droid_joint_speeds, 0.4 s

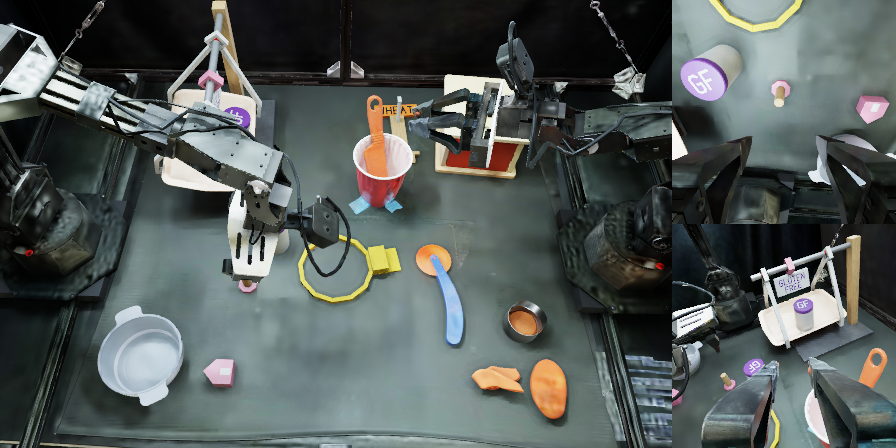R joints -14 -31 61 3 -23 9, 89 -106 260, 25 96 -14, 94 -28 -20, 22. L joints -11 9 8 -1 85 -14, -64 143 131, 4 25 -97, -100 -4 -5, 59. Camera -427 -3 812, 52 1 -85, 3 -100 0

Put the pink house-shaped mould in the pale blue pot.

[0.00, 0.00, 0.00, 0.00, 0.00, 0.00, 0.64, -0.32, -0.04, 0.17, -0.02, -0.33, -0.28, 0.05]
